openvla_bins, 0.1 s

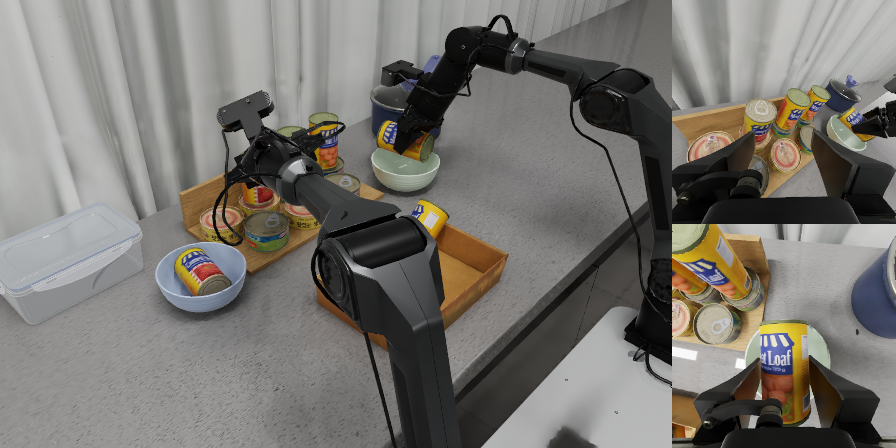R 134 -156 1164, -39 64 66, 55 -42 72, 54. L -95 -107 982, -5 -13 99, 92 -38 0, 67. Camera 623, 0 -82 -57

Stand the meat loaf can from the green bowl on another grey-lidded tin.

125 122 119 132 121 129 34 131 126 124 128 134 121 174
